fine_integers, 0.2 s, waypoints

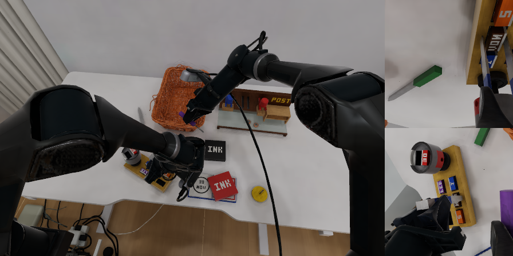R 362 12 187, -24 58 -78, 68 -47 -56, 13. L 254 105 91, 28 50 -82, -88 47 -1, 29. Camera -1 -35 681, 55 6 -83, 10 -99 0
36245,1191,18665,-22416,-10170,-309,1293,25400,10522,9132,-13378,22074,4079,2934

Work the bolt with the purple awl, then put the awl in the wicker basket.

36245,1191,18665,-22432,-10155,-306,0,25292,10524,9148,-13393,22075,4086,3197
